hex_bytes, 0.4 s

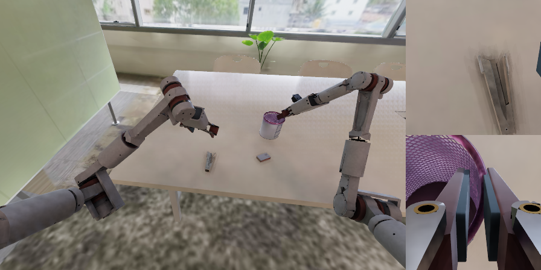R 344 428 642, -23 76 60, 94 0 35, 8. L 1 429 528, 23 83 51, 92 -1 -39, 77. Base. Head 0 40. Camera 569, 0 64 77, 100 0 0

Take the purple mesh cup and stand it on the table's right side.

6CCC8B7896E480C957FFF6DA94E86590C76F68B00B800800800800800
